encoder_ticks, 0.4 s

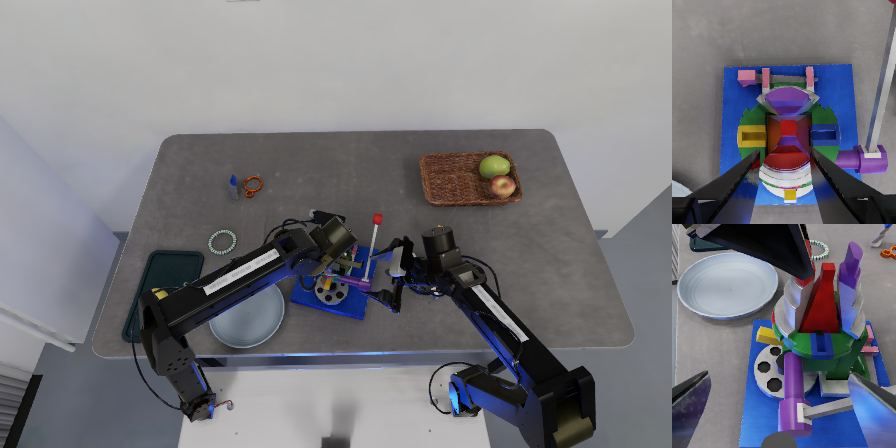R joints 18 65 46 -26 -44 -38, 243 -96 187, 22 82 -52, 96 -26 0, 84. L joints -56 99 96 -61 -22 -35, 284 0 212, 50 -13 -86, -26 -96 -1, 30. Camera -121 -34 986, 53 2 -85, -1 -100 -3
2257,2788,2569,1748,1543,1611,84,1416,3177,3136,1359,1796,1645,30

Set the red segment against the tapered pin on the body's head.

2257,2788,2569,1748,1542,1611,85,1425,3194,3155,1352,1815,1657,0
